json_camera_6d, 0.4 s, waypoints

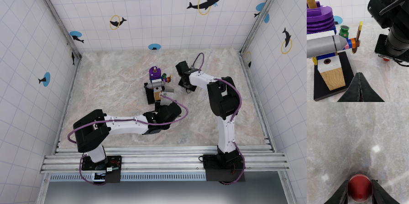R 222 -104 1105, 24 5 97, 87 43 -24, 27. L 71 -30 893, 15 -68 71, 99 10 -12, 0. Camera 945, -4 -49 -87
{"right": {"position": [0.222, -0.104, 1.105], "rotation": [0.428, -0.902, -0.060, 0.871, 0.429, -0.241], "gripper": 0.027}, "left": {"position": [0.071, -0.030, 0.893], "rotation": [-0.007, -0.722, -0.692, 0.988, 0.101, -0.116], "gripper": 0.000}}

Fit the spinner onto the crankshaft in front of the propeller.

{"right": {"position": [0.187, -0.162, 1.055], "rotation": [0.669, -0.743, 0.015, 0.722, 0.655, 0.222], "gripper": 0.020}, "left": {"position": [0.070, -0.030, 0.893], "rotation": [-0.008, -0.722, -0.692, 0.988, 0.100, -0.116], "gripper": 0.000}}
